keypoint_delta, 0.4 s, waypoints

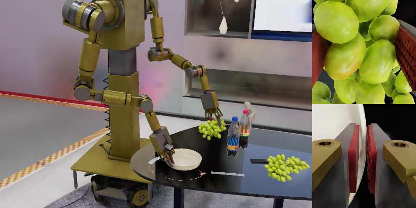R 78 875 1514, 35 93 8, -64 30 -70, 6. L 367 828 1898, 27 93 -26, 67 -38 -64, 45. Base. Camera 934, 0 34 94, 100 0 0

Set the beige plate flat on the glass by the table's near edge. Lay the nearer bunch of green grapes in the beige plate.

R499501500495501496502498504 L501469501471516528531482471 B500500500
